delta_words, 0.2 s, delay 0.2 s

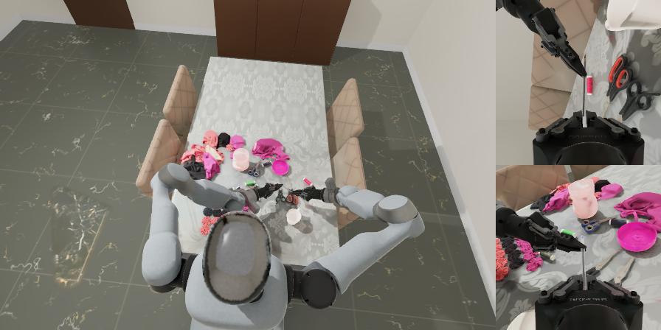R 268 1227 614, -71 60 37, 60 25 76, 7. L 211 1229 654, 82 31 48, -20 94 -26, 7. Camera 1318, 2 84 54, 100 -3 0

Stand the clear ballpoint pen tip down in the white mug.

R right 0 open 19 L right 0 close 7
